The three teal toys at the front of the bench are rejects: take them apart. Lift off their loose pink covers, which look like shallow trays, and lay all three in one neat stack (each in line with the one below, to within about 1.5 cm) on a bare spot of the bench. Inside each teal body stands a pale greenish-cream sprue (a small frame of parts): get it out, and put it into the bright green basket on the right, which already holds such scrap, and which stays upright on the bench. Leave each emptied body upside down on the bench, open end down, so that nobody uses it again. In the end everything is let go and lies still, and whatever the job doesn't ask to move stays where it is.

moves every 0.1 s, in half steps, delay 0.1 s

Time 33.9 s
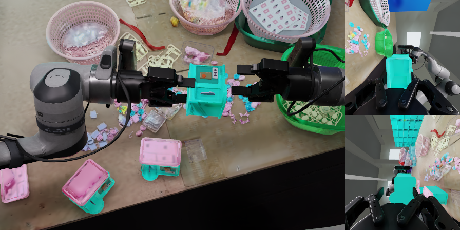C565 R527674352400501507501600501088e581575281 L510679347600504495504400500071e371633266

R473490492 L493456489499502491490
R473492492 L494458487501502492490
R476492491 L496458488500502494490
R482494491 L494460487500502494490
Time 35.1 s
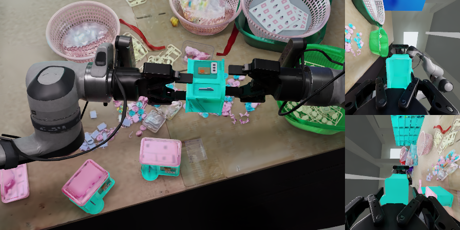C565 R522673351400499506499600501088e579575281 L509672346600499494499400500071e370632264

R500494500 L499504502
R502494501 L499504502
R502496501 L499504502
L499504502
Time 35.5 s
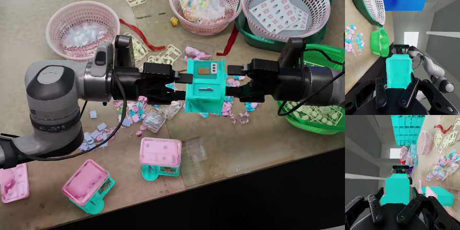C565 R522672351400500506500600501088e579575280 L509672346600500494500400500071e370631264

hold
hold
hold
hold
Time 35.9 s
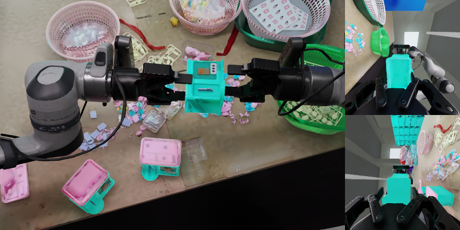C565 R522672351400500506500600500088e579575280 L509673346600500494500400500071e370631264

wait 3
R499502508
R496504518
R496506516
R495506513
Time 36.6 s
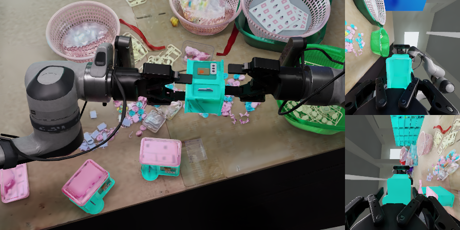C565 R522672351400499506499600500088e579575280 L509673346600500494500400500071e370631264

R496506511
R496506511
R496506511
R496506511
R496506509
R497508507
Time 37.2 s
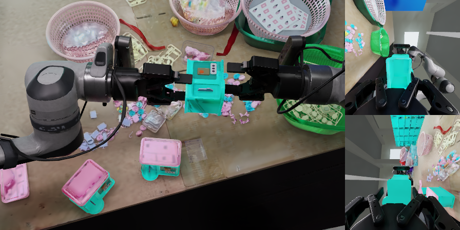C565 R522672352400500506500600500088e579575280 L509673346600500494500400500071e370631264

R496506505
R493504502
R491500501
R492498499
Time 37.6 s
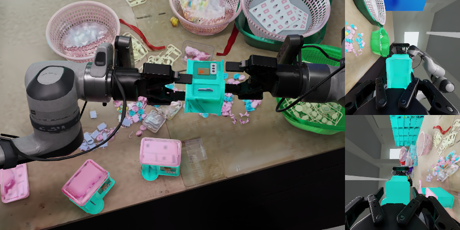C565 R521673353400500506500600500088e579576282 L509673346600500494500400500071e370631264

R492498499
R492498499
R490498498
R490498498
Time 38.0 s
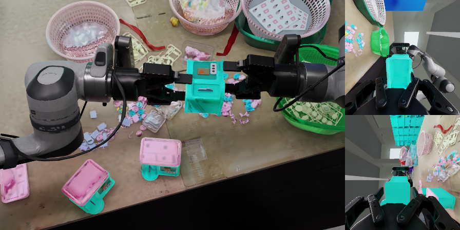C565 R520673354400499505499600500088e579576282 L509673346600500494500400500071e370631264

R490498498
R490498498
R493498497
R495498496
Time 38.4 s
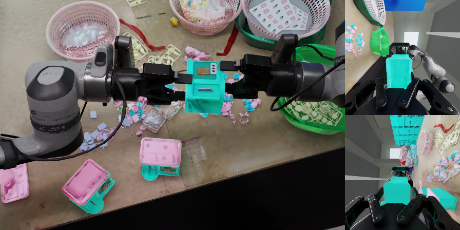C565 R518673354400499505499600500088e578576283 L509673346600500494500400501071e370631264

R497498497
hold
R499498497503502499460
R500498496503502499460
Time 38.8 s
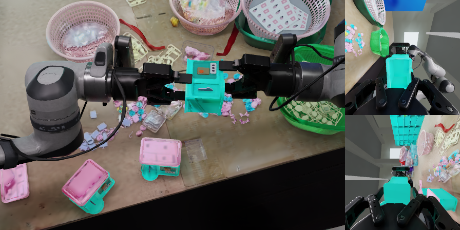C565 R518673354400499505499600500087e578576283 L509673346600500494500400501071e370631264

R500498496502500501460
R498498493502500501460
R498498493502500501460 L503498497500502500517
R498498493502500501460 L503498497500502500517
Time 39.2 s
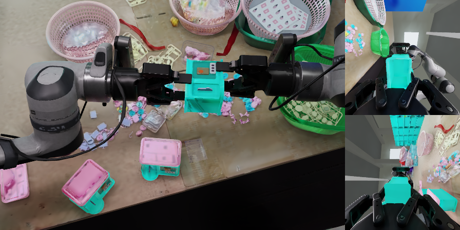C565 R518673354400499506499600500074e578576283 L508673346600500495500400501071e370631264

R500498494502500501460 L503498497500502500517
R500498494 L503498499500500500511
R512498496 L489500500
R522498498 L476500502
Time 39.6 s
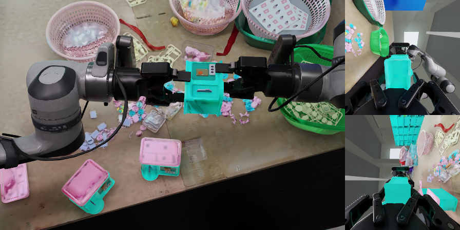C565 R517673354400499506499600500074e578576283 L509673346600500494500400500088e370631265

R540508502502500494490 L457504501499500502500
R554518505504500489490 L439506496496500505500
R557532508505498474490 L431518491485500518500
R550540515508498460490 L432528483475500531500
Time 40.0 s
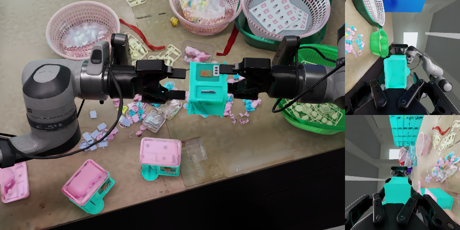C565 R521675354400502507502600500074e578575282 L506672347600499495499400501088e370630263

R536542518509494452490 L443540474469500544500
R525538520509494448490 L455546466466500551500
R514538520505492446490 L464554459464498555500
R506538519503492446490 L467560456462496556500
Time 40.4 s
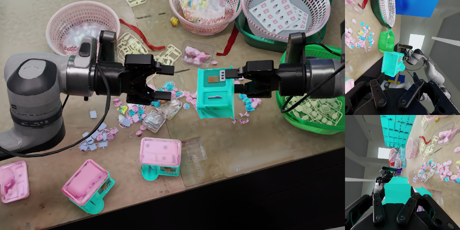C565 R526682356403521508521598505074e578574278 L499673348600508496508401513088e370623260

R505540515503492446490 L467564456462492556500
R506542513503492446490 L467568458462488556500
R510544508501492447490 L468568460464484557500
R511546504501492447490 L468570465464482557500
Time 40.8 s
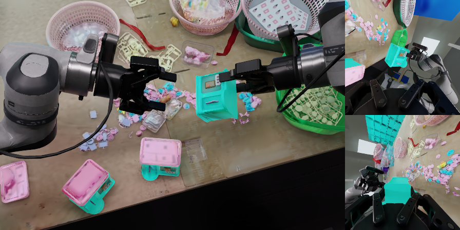C565 R527690358413550506550586511074e576572270 L498677343595530493530410532088e378607256

R513548499501492447490 L470570467466478558500
R514548492501494447490 L472570472468476556500
R515548484501494447490 L471568474470472557500
R515546478501492447490 L471568476472470558500
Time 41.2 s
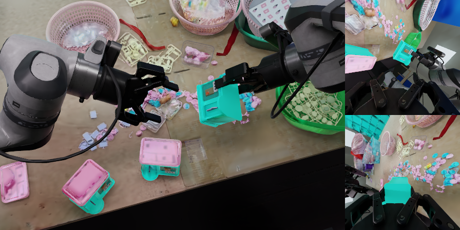C565 R528698359430571505571569515074e573571267 L497682339587548492546426549088e388594252

R514544473499492446490 L468568477473468556500
R515540471499492446490 L465568480474466557500
R516540470501492447490 L462566481477464555500
R516540468501492447490 L460564481478464554500
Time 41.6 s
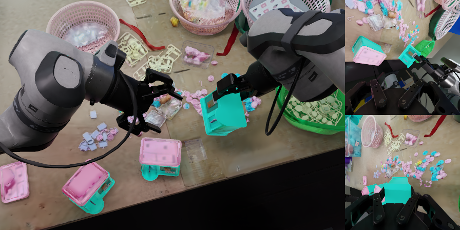C565 R530705356451587503586547520074e571571264 L497688335576565492554445564088e402585248

R516540468500492449490 L458562480480462554500
R516540468498492448490 L456560481482460553500
R518542468498492448490 L453560482486460555500
R518544468498494448490 L451558482486460555500
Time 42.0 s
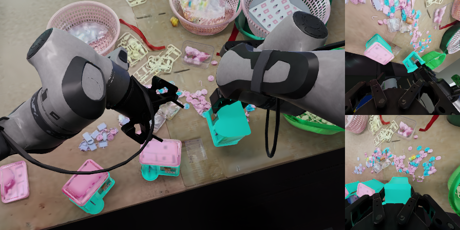C565 R531711351476597501594522526074e568571263 L497694332562578493553466578088e416579245

R521552467498496459490 L451558482488460553500
R523560466497498469490 L452556484489460551500
R522560470496500482490 L454554487492458550500
R522556476495502490490 L456554488495458547500
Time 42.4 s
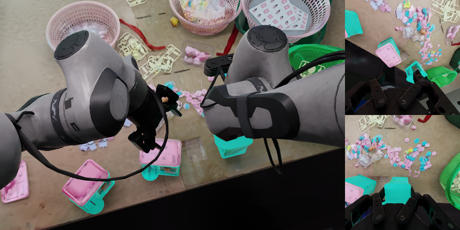C565 R533717345497600501596503529074e566571263 L495700329542590494545485588088e425577242

R516540487498502495490 L459554489498456546500
R512526496 L461552490498456544500
R508514501 L463552490501456543500
R506510502 L467552492502458541500
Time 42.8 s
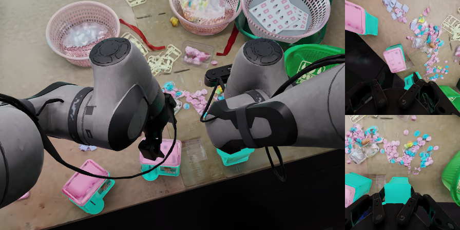C565 R534721342499600501596501529074e566572266 L493706327522598496530497595088e429577243

R505508504 L472554494503464533500
R505508504 L476554495501472526500
R503506503 L478552496499478519500
R499504504 L478546500499482515500
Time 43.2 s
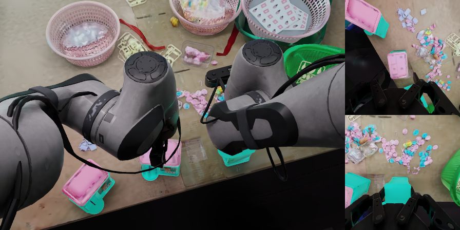C565 R535722342500600501596500529074e566572267 L492711325505600500514499599088e432578245

R496502505 L482536502499486508500
R496500505 L482532502498492506500
R496498505 L484532503499494504500
L484532503
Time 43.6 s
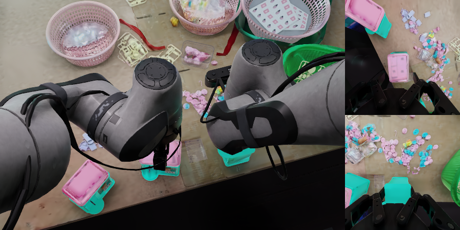C565 R535723342500600500596500529074e566572268 L491715325501600500509500600088e433579247

L485536501
L487532501
L489526502
L490520505
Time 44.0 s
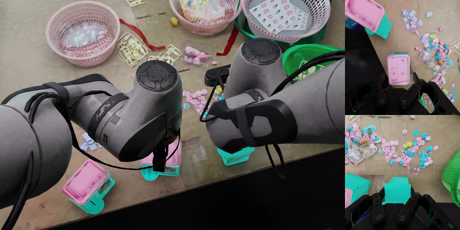C565 R535723343500600501596500529074e566572268 L490717325500600499509501600088e433580249

L490518505
L490516505
L490518505
L492516504
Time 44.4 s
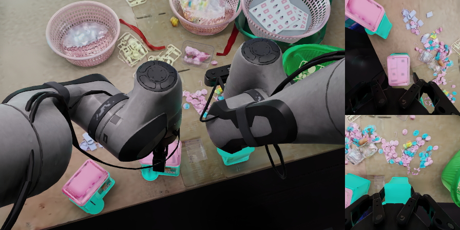C565 R535723343500600501596500529074e566572268 L490718325500600499508501600088e433581250

L495512502
L498508499
hold
hold
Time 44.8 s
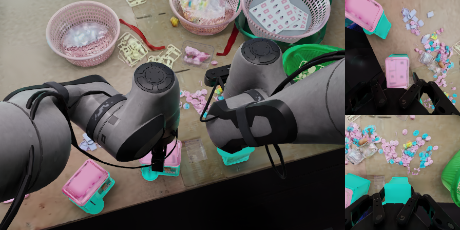C565 R535723343500600501596500529074e566572268 L489720326500600499507501600088e432581251

L499496497
L497496497
L496496499
L496498499
L496496499
L496498499
L496498499
L496498499
L496496499
L496498499
hold
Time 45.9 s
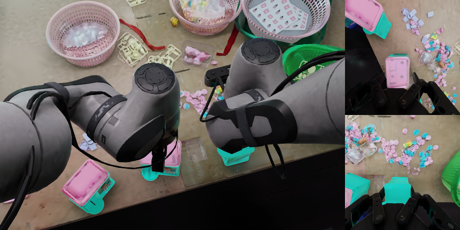C565 R535723342500600500596500529074e566572268 L489720325500600500508500600088e432581251

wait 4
R499504502 L499500497
R499510504 L496500494
R499514504 L496500494
R496516505 L496500494
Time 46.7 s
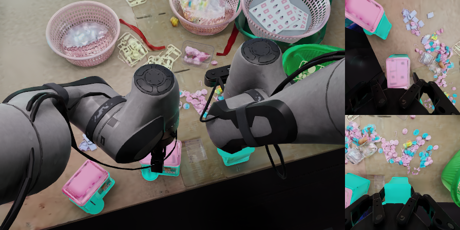C565 R535723342500600500596500529074e566572268 L489720325500600500508500600088e432581251

R496516505
R495514507
R495512509
R495512509 L500500500
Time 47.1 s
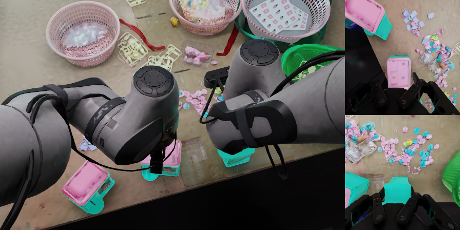C565 R535723342501600499596499529074e566572269 L488720324499600500508500600088e432581250

R494510511
R495510509 L500502500
R497508507501502503514
R499506504500500500514 L500504500
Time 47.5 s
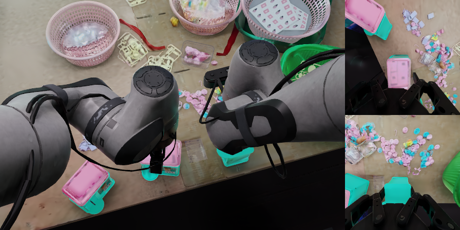C565 R535724343500600500596500529074e566572270 L488720324499600500508500600088e432581250

R499504502500500500514 L501504498
R499502502500500500509 L503504499
L503506499
L502506501
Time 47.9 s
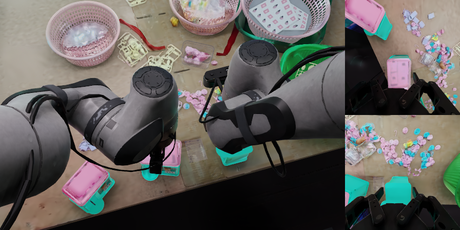C565 R534725343500600500596500529088e566573272 L488720324500600500507500600088e432581250

L502506501
L502506501
L504506500
L504508500
L504508500498500499460
L504508501498500499460
R501490498 L504508501498500499460
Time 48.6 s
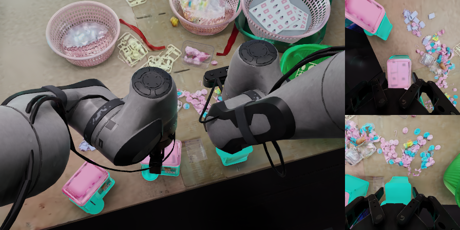C565 R534725343500600500596500529088e566573272 L488720324500600500507500600080e432581250

R501480498 L506506502498500499460
R495458496 L504498501498500499460
R491438495 L504486501498500499460
R476422485498492499500 L494468498498500499460
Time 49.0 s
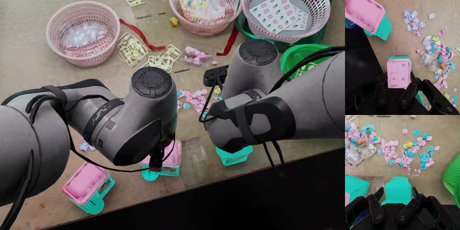C565 R534725344500600500596500529088e566573271 L488720324500600500507500600072e432581250

R458414476498482499500 L484448496
R442424467497466501500 L459436491499504502490
R433438462497454501500 L433434479500508504490
R432458459497446503460 L411448469500518506490
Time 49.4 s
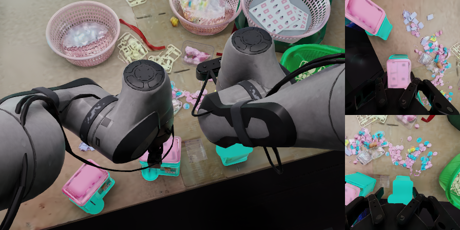C565 R529715343501600501593498536088e566571262 L487716325503600500506500600072e432579246

R432472459497444503460 L400462460499526508490
R430482459495442502460 L395476456499534508490
R429488461495442502460 L397484455499538508490
R427490462495442502462 L399486456500540506490
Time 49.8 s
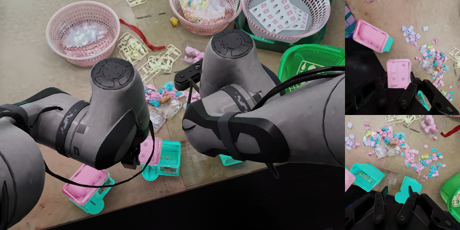C565 R520711339501600502581498559061e565571258 L473711323502600500518499598072e433575236

R426492464493442502472 L400488458500542504490
R426494464493442502482 L401488463500542504490
R425496466494440500492 L402490465500542504490
R425498466494440500500 L405490469501542503490
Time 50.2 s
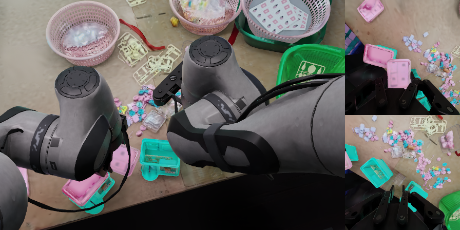C565 R510710335500600503562498579028e564571258 L459711318501600499537500593072e435572227

R427498468494440500500 L408490467501542503490
R428498469494440498500 L408492467501542503490
R430498470494440498500 L409492468501542503490
R428502469494440498500 L409492468501542503490
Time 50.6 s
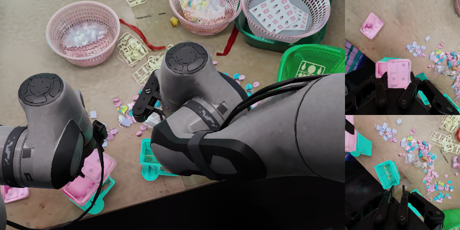C565 R500710331499600502538498592028e562572261 L445711314501600499555500583072e436572222

R425504467494440498500 L411492471502542501490
R425514467494452498500 L411492471502544501490
R427524468494466498500 L412494471502544501490
R443532476494478498500 L412498471502542501490
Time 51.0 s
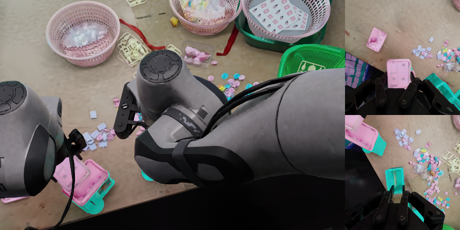C565 R489711328499600502515498599028e560572264 L431710310500600499571500570072e435571218

R457538484494486498500 L414502472502542501490
R471528491496494499500 L414514474502542501490
R479518494 L416522475499544502490
R482506496 L419536478499544502490
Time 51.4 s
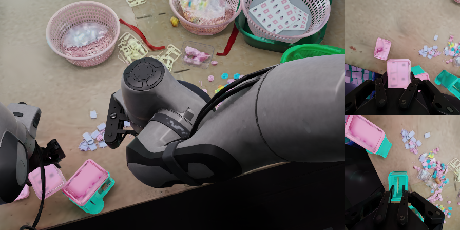C565 R485716326501600500508500600028e557574270 L417711306501600500584499555072e433571216

R484500496 L423550484499544504490
R487498495 L431564489497540501490
R489498496 L443570493497534501490
R491498495 L458562497496526500490
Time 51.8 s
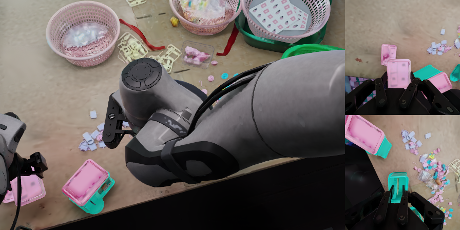C565 R484716326501600500508500600028e556574272 L406717304500600502592499538072e430571220

R493500495 L467556498496518500490
R497500497 L473546503496514500490
L474540505497510501490
L476534508497508501490
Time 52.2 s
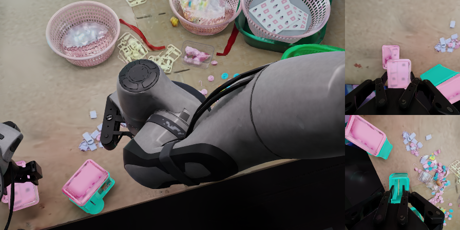C565 R483716325501600500507500600028e556574272 L401724302500600501595500532072e424572227

L479528509498506499490
L481526510498506499490
L483524511498506499490
L484522509497506501490
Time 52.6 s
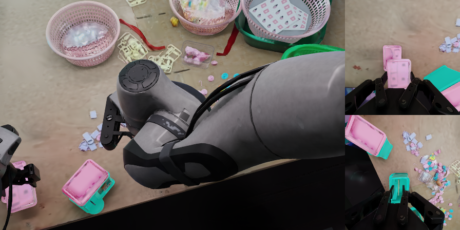C565 R483716325501600500507500600028e556574272 L399728302500600501595499531072e422573231

L484524509497506501490
L486520510497506501490
L488516508
L492512510
